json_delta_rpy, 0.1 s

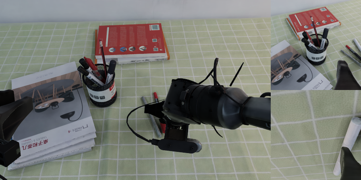R 335 -46 51, 44 -5 -90, 13 99 0, 21. L 200 209 307, 83 -35 -42, -39 -92 0, 26. Camera 21 32 558, 62 3 -78, 2 -100 -3

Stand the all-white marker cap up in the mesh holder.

{"right": {"position": {"x": -0.3, "y": 0.0, "z": -2.8}, "rotation": {"roll": 0.1, "pitch": 0.1, "yaw": -0.1}}, "left": {"grip": 0.27}}
